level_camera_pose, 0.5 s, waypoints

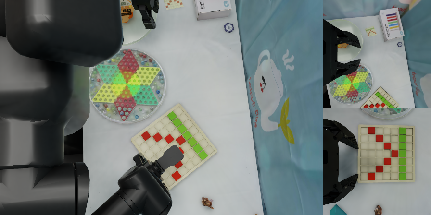R -27 1105 16, 9 99 8, 61 1 -80, 95. L -23 951 520, 20 98 -2, -13 0 -99, 49. Camera 1092, 0 98 22, 100 0 0
R493776254509599508561501420095 L494738380520598498487500401049

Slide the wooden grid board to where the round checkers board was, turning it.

R505776258508599510573501431094 L494738380520598498487500401050
